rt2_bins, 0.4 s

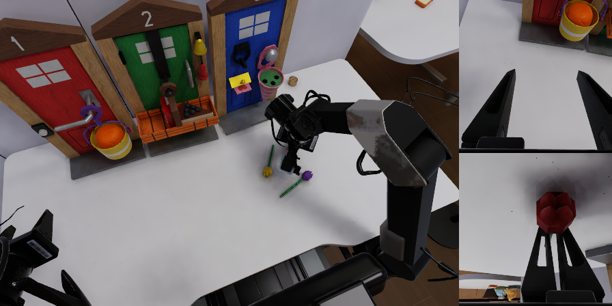R 382 -254 13, 31 -28 -91, 68 74 0, 5. L 268 340 266, 86 3 -51, 9 -99 11, 58. Camera 66 70 677, 46 -16 -88, -34 -94 0

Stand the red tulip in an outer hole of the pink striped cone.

0 128 128 146 126 128 127 255 128 128 128 128 128 128 95
